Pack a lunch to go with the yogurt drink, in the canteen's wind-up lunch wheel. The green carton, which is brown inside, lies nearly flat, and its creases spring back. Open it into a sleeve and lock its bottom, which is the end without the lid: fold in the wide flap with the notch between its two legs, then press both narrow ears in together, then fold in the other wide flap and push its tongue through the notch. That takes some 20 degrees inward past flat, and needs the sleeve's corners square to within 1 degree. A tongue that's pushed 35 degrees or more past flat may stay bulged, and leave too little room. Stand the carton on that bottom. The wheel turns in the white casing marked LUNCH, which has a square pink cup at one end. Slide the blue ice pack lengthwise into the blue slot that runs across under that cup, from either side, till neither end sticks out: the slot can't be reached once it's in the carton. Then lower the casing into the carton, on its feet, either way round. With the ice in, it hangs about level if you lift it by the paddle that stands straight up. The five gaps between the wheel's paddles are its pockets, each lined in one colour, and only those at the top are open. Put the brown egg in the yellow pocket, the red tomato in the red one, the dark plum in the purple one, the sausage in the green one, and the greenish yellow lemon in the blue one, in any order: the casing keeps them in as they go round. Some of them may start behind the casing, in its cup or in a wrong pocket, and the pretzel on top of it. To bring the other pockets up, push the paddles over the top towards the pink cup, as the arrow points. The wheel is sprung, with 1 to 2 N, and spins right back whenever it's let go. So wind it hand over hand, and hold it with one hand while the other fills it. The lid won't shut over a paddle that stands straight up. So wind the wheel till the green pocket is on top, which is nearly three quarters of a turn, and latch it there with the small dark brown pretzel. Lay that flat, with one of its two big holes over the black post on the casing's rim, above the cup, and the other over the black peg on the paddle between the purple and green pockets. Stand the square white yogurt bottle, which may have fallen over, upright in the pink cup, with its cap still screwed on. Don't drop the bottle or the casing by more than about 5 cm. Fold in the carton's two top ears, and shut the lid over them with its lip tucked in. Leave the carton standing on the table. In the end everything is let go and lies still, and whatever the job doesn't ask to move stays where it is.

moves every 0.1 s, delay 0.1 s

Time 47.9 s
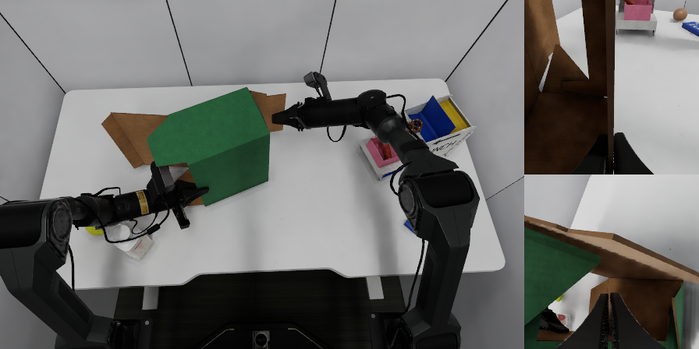C566 R515676364412543521548578540000 L472692326586534537540499408002

R533525520499504504500
R522517515500502503500
R509512522
R500510529501501502500
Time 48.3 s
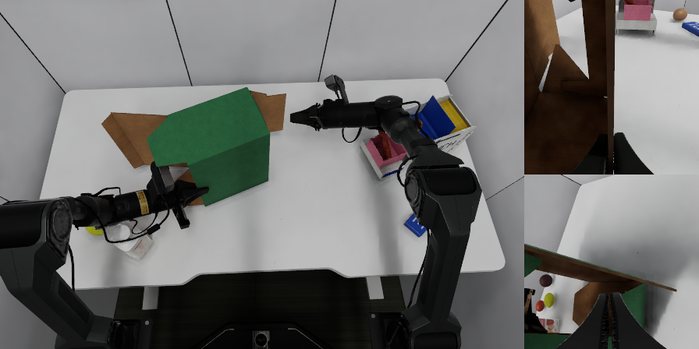C566 R524683371411540524546580538000 L472692326586534537540499408002

R495510531
R496510520
R489507512
R484505506
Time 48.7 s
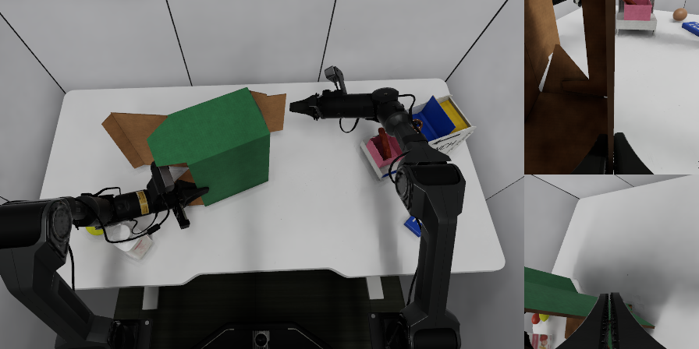C566 R523685380411537526545581538000 L472692326586534537540499408002

R481503505
R483504504
R486505505
R489505505
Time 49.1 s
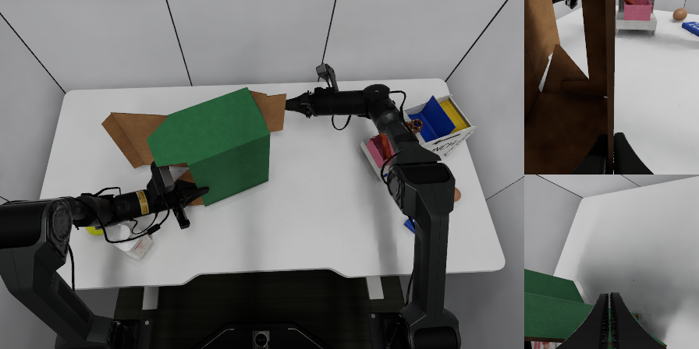C566 R517685381410537523543581539000 L472692326586534537540499408002

R491505506
R491505506
R491505506
R492505505
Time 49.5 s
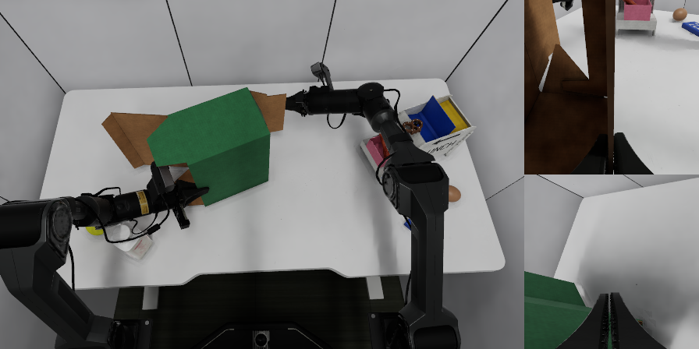C566 R515685382410537523543582538000 L472692326586534537540499408002

R495505504
R497505503
R499504503
R499504503
